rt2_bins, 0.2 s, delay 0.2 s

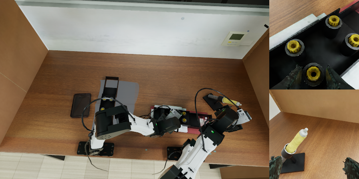R 169 -456 221, 51 -79 -34, -86 -46 -23, 76. L 185 -180 75, 59 -52 -62, -67 -74 -2, 32. Camera -145 38 925, 52 1 -85, 5 -100 2

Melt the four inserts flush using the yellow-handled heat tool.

0 155 133 103 167 106 113 51 127 129 141 129 128 128 168
